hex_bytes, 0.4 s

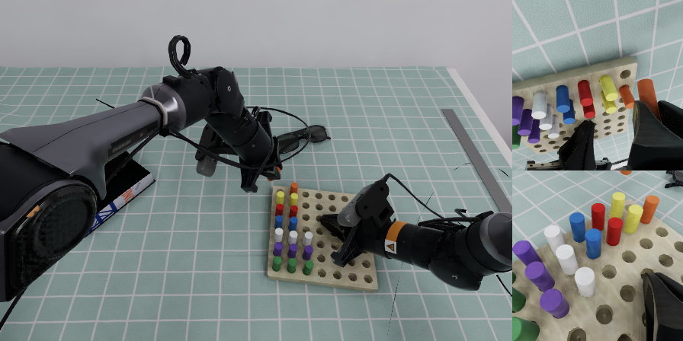R 141 529 309, -61 55 57, 69 1 73, 0. L 39 469 379, 44 89 12, 18 -22 96, 12. Camera 554, 1 78 63, 100 -2 0

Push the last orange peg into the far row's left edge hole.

800800800800800800FFF7E983684F8B375766FFFF
